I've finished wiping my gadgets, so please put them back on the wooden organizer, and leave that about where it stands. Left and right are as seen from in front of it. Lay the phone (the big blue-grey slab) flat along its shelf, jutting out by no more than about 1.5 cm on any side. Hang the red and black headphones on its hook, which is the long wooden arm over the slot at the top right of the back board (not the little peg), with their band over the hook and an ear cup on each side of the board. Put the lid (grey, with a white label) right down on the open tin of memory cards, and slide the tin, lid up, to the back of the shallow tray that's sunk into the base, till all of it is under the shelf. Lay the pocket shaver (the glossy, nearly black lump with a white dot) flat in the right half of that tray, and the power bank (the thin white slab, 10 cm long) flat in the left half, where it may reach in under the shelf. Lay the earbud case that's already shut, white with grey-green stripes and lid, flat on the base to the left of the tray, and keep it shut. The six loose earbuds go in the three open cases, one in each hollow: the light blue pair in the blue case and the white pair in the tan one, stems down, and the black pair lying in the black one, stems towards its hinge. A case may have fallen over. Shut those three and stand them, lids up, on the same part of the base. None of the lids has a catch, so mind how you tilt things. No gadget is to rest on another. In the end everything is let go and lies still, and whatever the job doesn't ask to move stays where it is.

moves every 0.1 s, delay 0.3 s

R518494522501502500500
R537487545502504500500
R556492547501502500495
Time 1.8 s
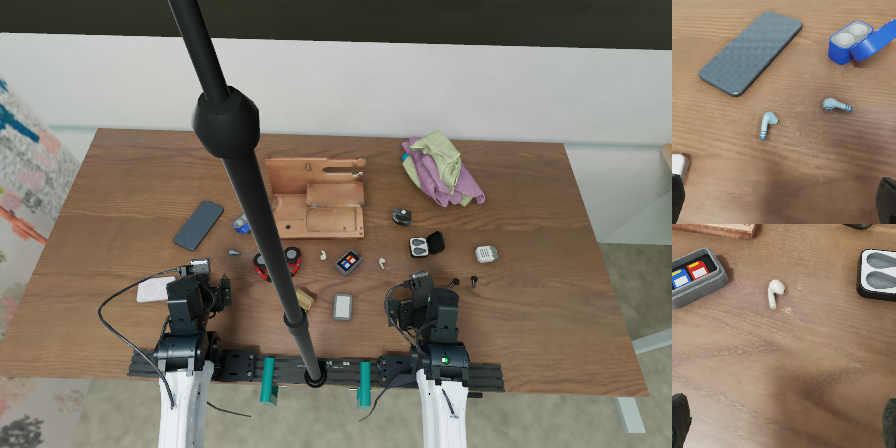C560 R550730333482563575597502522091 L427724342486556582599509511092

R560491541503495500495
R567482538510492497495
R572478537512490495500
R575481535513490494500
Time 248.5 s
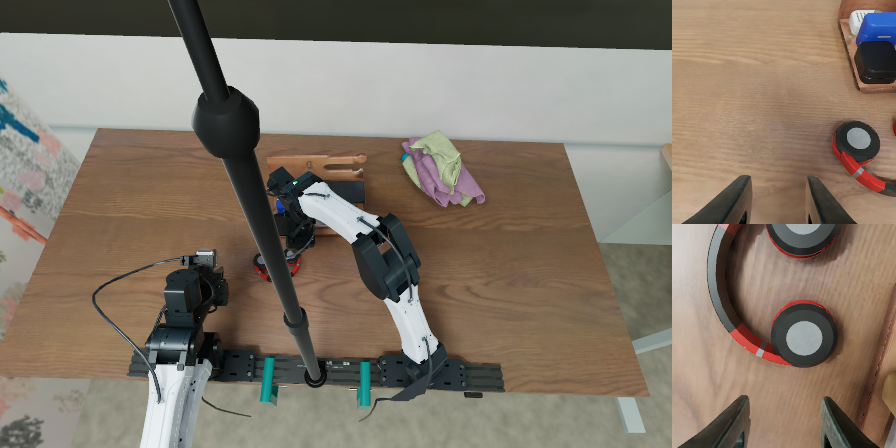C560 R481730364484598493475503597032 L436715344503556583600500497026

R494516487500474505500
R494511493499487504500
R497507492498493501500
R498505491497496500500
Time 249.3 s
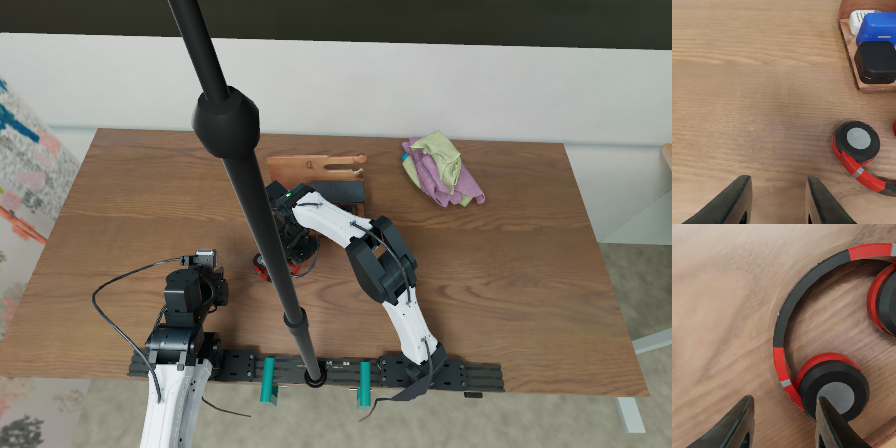C560 R480734357486598487425498566028 L436715344503556583600500497026

R499503494
R500502496
hold
hold
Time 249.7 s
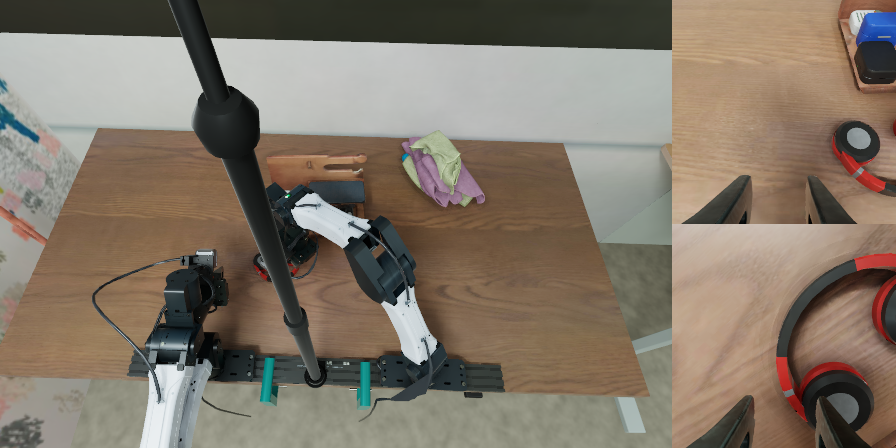C560 R479735356486598485424499565028 L436715344503556583600500497026

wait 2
R499510499
R498519499
R499523497
R500522497
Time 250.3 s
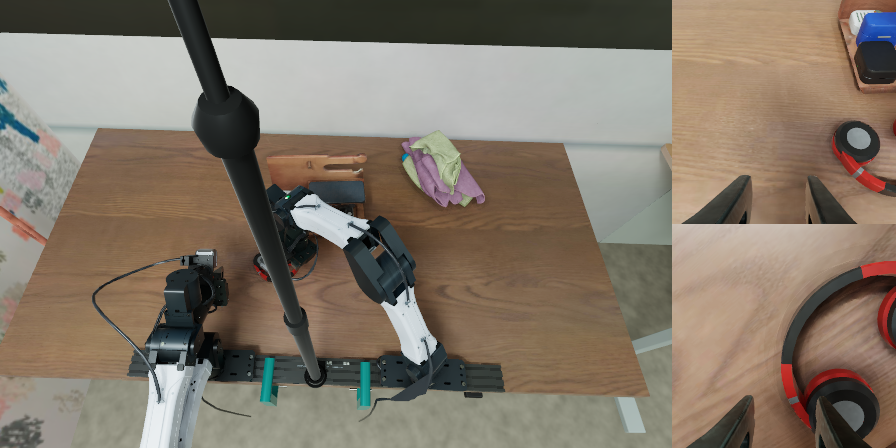C560 R479736355486598484424500565028 L436715344503556583600500497026

R500517498
R499513499
R499510499
R499509499
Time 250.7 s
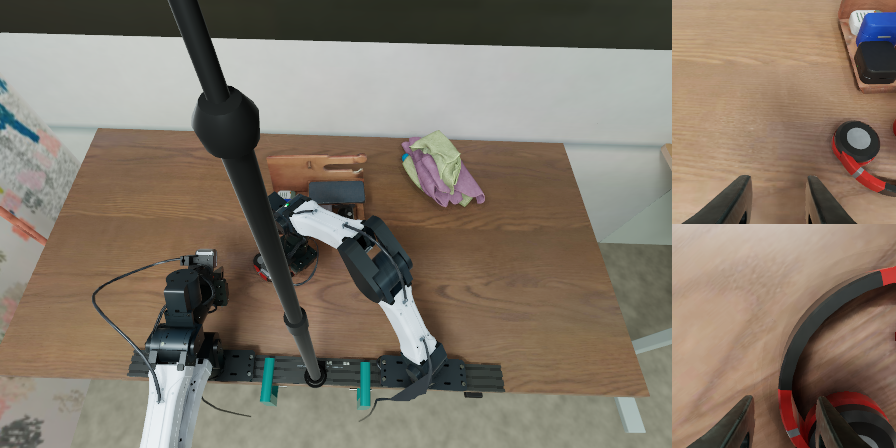C560 R479743354486598484423499564028 L436715344503556583600500497026

R500508500
R500509500
R500509500
R500508500
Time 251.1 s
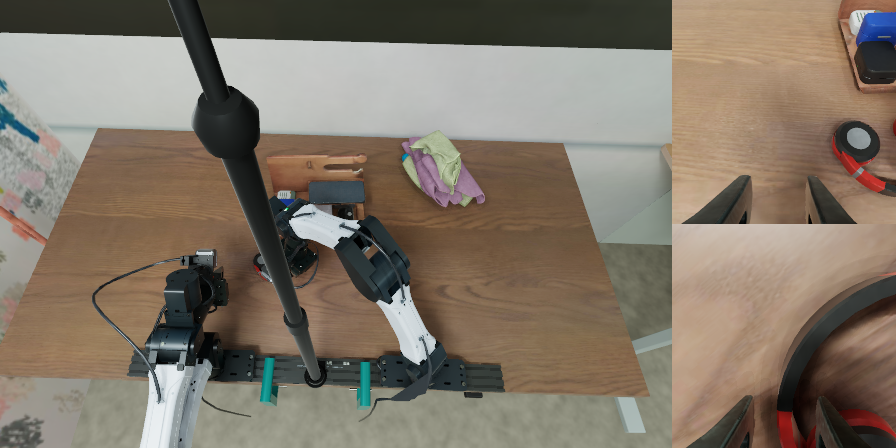C560 R478747354486598484423499564028 L436715344503556583600500497026

R500505500
R500502500
hold
hold
